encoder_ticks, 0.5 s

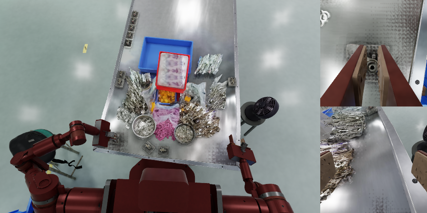R joints 60 -77 -73 -116 38 24 0, 330 -424 81, 91 -2 -41, -16 -93 -32, 74. L joints 43 42 -26 -118 -72 74 26, 308 302 70, 2 -40 -92, -100 -4 -1, 9. Camera 79 4 1167, 37 3 -93, 5 -100 -1
2725,1175,1222,733,2484,2324,2052,74,2534,2528,1757,701,1229,2891,2347,9

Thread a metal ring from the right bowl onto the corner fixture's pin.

2727,1174,1227,727,2485,2333,2054,74,2553,2535,1744,707,1242,2896,2356,1
